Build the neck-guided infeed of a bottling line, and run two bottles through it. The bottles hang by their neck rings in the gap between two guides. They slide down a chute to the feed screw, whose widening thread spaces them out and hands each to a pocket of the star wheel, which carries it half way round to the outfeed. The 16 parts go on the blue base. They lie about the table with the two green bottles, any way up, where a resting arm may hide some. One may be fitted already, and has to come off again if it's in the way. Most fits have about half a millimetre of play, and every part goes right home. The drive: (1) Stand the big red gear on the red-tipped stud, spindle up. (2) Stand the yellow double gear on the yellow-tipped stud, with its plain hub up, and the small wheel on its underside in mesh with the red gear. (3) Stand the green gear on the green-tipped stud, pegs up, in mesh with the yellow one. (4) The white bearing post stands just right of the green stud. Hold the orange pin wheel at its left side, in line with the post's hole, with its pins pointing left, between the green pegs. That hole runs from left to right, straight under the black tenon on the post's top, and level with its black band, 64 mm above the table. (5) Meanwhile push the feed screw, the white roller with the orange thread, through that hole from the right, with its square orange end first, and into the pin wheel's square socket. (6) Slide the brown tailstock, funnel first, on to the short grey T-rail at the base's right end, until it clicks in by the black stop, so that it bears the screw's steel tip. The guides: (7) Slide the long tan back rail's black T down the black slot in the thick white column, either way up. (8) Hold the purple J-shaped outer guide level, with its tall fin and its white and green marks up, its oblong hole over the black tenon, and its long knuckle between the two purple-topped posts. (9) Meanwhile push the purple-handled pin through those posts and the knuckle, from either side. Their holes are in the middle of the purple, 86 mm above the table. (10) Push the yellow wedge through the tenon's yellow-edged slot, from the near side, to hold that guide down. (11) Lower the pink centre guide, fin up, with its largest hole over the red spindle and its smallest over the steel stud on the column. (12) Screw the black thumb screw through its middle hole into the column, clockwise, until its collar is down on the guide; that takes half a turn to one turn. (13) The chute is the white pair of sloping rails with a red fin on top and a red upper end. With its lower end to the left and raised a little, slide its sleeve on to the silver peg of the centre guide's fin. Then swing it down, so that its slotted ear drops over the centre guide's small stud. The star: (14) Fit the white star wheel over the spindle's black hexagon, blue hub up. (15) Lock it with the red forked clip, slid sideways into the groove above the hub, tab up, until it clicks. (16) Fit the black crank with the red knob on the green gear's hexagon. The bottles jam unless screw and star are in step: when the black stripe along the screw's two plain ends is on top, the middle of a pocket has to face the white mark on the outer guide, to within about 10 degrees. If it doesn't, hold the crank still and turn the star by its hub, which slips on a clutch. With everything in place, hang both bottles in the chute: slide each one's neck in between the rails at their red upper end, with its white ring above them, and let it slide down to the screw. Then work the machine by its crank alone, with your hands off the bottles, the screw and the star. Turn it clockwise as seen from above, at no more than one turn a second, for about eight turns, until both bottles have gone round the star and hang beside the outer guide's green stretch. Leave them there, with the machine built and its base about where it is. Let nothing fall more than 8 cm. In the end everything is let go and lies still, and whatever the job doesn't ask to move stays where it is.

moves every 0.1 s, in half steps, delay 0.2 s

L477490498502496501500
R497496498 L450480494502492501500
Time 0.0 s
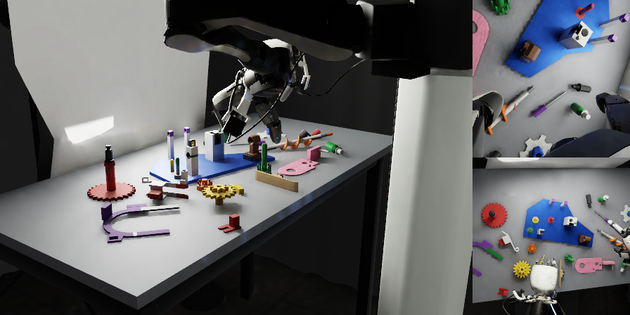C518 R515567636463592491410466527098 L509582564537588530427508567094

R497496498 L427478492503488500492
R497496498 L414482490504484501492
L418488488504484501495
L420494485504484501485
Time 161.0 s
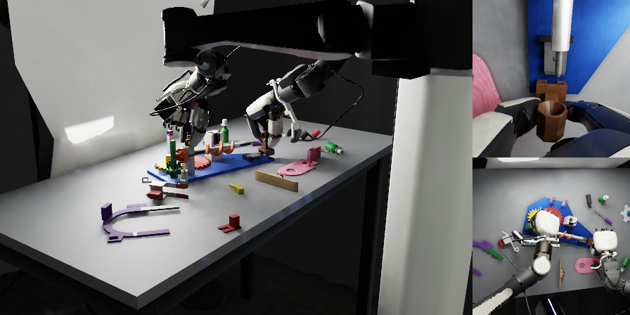C518 R519604627501600500436500577013 L468591588509600501440505580031

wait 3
R498504499498502499492 L500500500501500498471
R498506499 L500500500500500500471
R498506499 L500500500500500500485
R497506498
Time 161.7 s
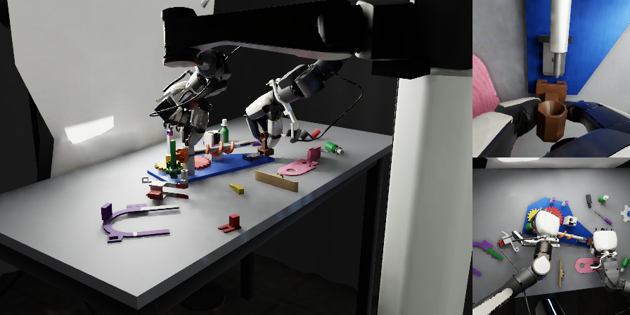C518 R518605627501600500436500577013 L468591588510599502440505580014

R498506499
R498504499
hold
hold
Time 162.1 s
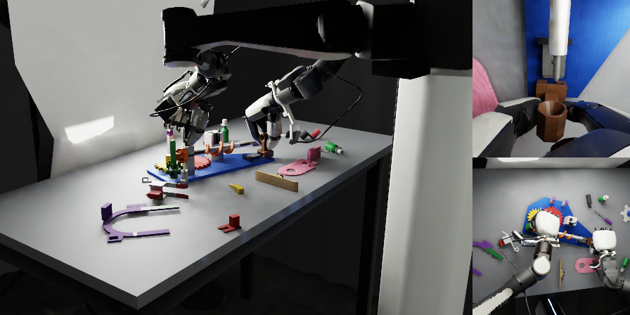C518 R518606627501600500437501577013 L468591588510599502440505580009

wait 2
R494500498
R488500496502500501492
R489498495
R490500490
R488500489
R491500489
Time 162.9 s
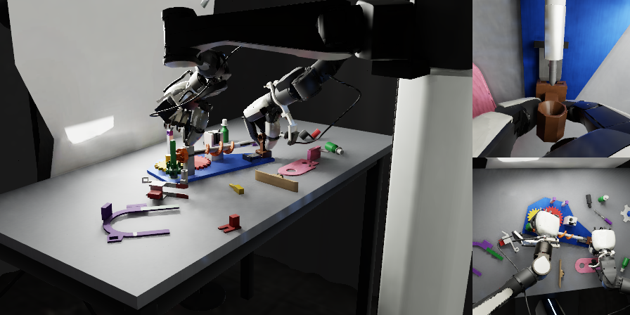C518 R517606627501600501437499578013 L468591588510599502440505580009

R489500487
R484500484
R500500500500500500492
R500500500
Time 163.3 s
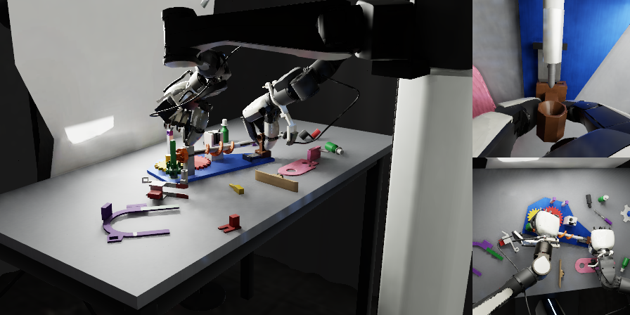C518 R516606627502600503437499578013 L468591588510599502440505580009

hold
R497498498
R497498498
R501500498498498503492
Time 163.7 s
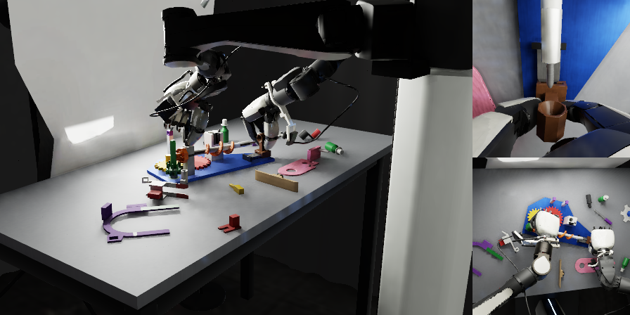C518 R516606627502600502438499578013 L468591588510599502440505580009

R508504499494496505492
R512504501495496504492
R504500498
R496498495
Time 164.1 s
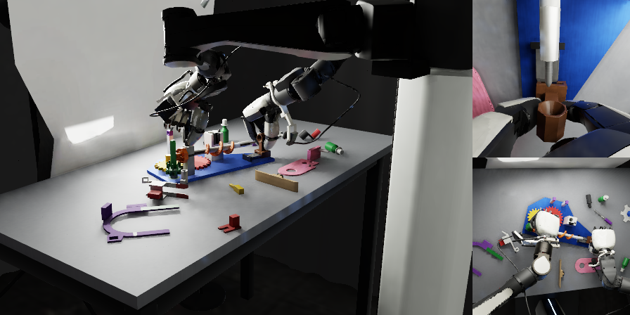C518 R516606627499600501437499578013 L468591588510599502440505580009

R492498494
R490500490497502500492
R485500487497500505492
R486500488
